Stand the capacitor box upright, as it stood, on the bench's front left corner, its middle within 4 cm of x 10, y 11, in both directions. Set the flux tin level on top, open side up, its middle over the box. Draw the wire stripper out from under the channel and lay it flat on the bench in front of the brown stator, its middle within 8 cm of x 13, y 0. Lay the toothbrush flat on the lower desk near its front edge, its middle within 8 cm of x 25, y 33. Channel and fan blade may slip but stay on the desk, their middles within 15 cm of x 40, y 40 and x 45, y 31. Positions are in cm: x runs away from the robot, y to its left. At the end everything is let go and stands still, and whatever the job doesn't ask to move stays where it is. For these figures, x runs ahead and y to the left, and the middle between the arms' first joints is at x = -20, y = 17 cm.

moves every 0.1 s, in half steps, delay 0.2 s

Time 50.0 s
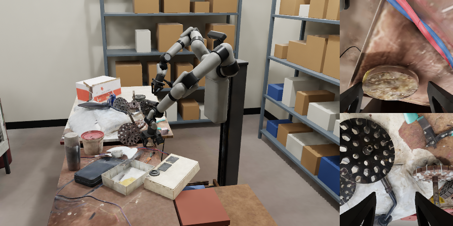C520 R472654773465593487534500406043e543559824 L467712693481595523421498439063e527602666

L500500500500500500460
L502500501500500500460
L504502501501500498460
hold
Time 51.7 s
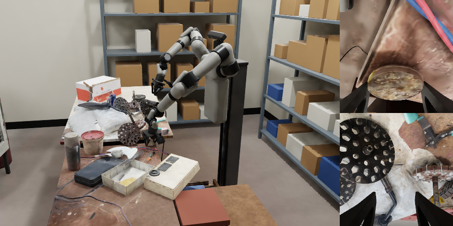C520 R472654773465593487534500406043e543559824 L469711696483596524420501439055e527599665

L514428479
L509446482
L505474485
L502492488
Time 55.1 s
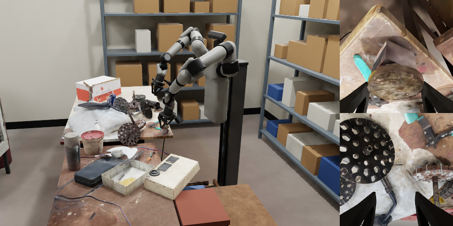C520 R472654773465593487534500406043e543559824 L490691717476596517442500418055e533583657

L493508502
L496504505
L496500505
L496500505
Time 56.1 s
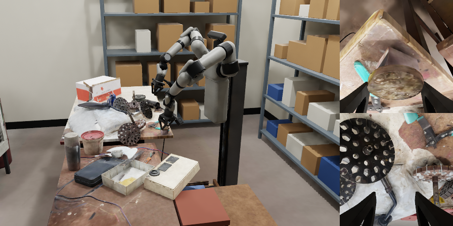C520 R472654773465593487534500406043e543559824 L491693717477596517442500418055e533585656

hold
hold
L500500500500500500519
L500500500500500500519
L500500500500500500518
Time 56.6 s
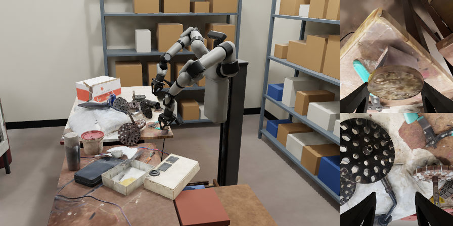C520 R472654773465593487534500406043e543559824 L490693717476596517442500418055e533585656

hold
hold
hold
hold
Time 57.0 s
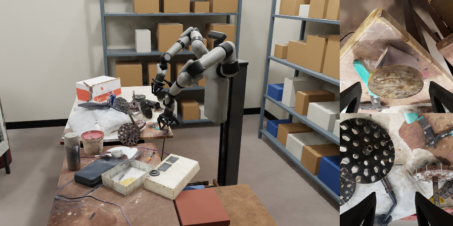C520 R472654773465593487534500406043e543559824 L490693717476596517442500418073e533584656

L500480500
L500460500
L500432494500498500500
L504418484499496497500
L507428469497492497500
L510442461497490497500
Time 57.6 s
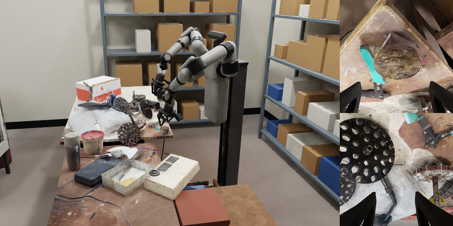C520 R472654773465593487534500406043e543559824 L490685717476596517442501418073e535579655

L516456455497488497500
L517460453497488497500
L516462450496488494500
L518462449496488494500
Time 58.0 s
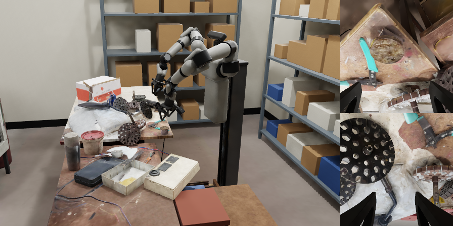C520 R472654773465593487534500406043e543559824 L492674711477596515448501415073e541570652

L519460454498488495500e544472480
L520460456498488495500e544474480
L516460455498488495500
L517460453498488495500
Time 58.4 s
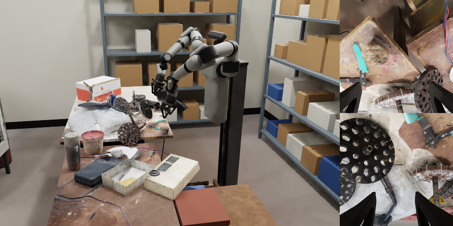C520 R472654773465593487534500406043e543559824 L495668703479597511454500411073e548564649

L516458455499488496500
L517458457499488496500
L517462464499490496500
L516466472499492496500
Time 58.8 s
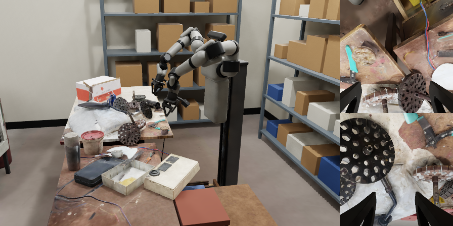C520 R472654773465593487534500406043e543559824 L498661693482598507461500408073e556559647

L511480487
L507490498
L507496505
L506496506
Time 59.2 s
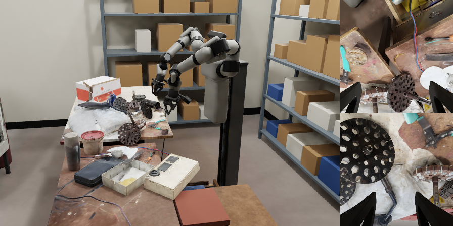C520 R472654773465593487534500406043e543559824 L500655687483599505466499406073e561555646

L504496506
L505496504
L503498503
hold
hold
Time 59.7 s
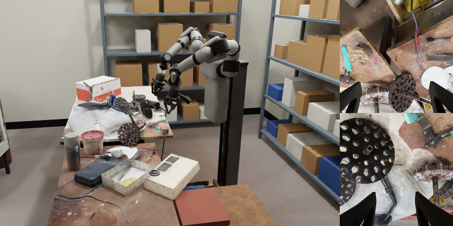C520 R472654773465593487534500406043e543559824 L500655687484599505466499406073e562555646

hold
hold
hold
hold
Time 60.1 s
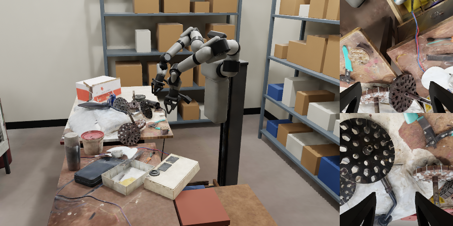C520 R472654773465593487534500406043e543559824 L500655687484599506466500406073e562555647

hold
hold
hold
hold
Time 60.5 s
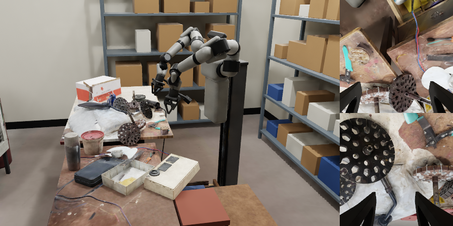C520 R472654773465593487534500406043e543559824 L500655687484599506466500406073e562555647

hold
hold
hold
hold
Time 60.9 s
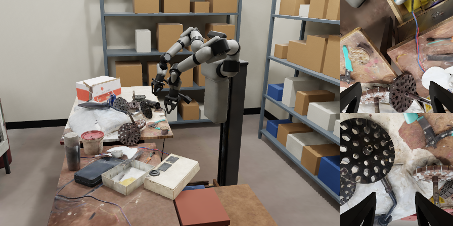C520 R472654773465593487534500406043e543559824 L500655687484599506466500406073e562555647

done
